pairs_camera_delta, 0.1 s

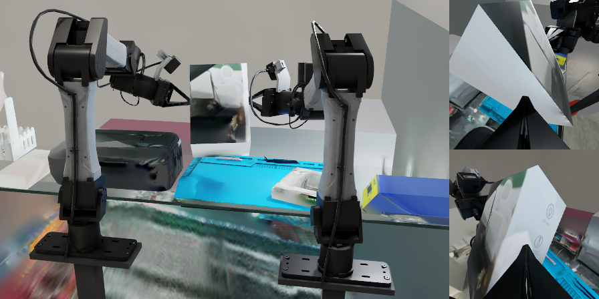R 70 -128 1313, -78 -12 62, 63 -14 77, 0. L -100 -128 1323, 91 28 31, 25 25 -94, 0. Camera 580, 0 -93 -36

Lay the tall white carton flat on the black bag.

R: position x=-42 y=-36 z=-41 rotation rx=+4.8 ry=-9.7 rz=-3.2 | L: position x=-14 y=-58 z=-28 rotation rx=+6.4 ry=+1.4 rz=-3.2 grip=+1
